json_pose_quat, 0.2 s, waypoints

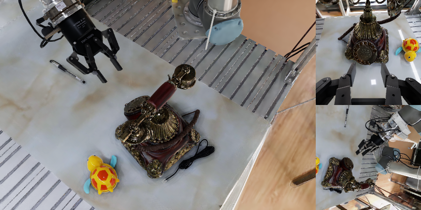R 497 -1 168, 6 73 -68, 100 -9 -1, 48. Camera 767 332 750, -40 -27 -87, -60 80 3
{"arm": {"position": [0.497, -0.001, 0.168], "rotation": [0.273, -0.679, -0.615, -0.294], "gripper": 0.048}}

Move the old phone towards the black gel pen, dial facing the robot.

{"arm": {"position": [0.501, 0.050, 0.178], "rotation": [0.320, -0.657, -0.584, -0.354], "gripper": 0.047}}
